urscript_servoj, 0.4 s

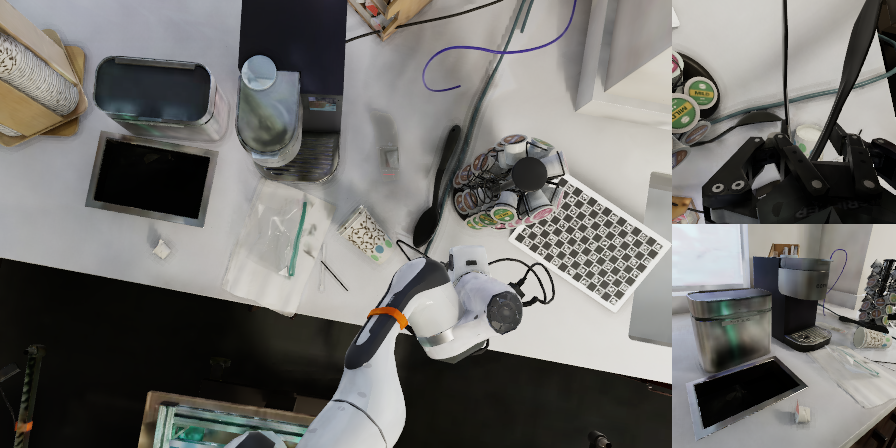R joints -23 9 -15 -117 21 125 -108, 487 -316 141, 16 20 -97, -84 55 -2, 50. Camera 442 -100 1526, 9 1 -100, 16 -99 1
servoj([-0.4042, 0.1620, -0.2702, -2.0456, 0.3650, 2.1844, -1.8896])
rq_move(111)

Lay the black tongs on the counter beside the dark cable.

servoj([-0.5616, 0.3906, -0.3030, -1.8457, 0.4413, 2.1074, -2.1195])
rq_move(224)
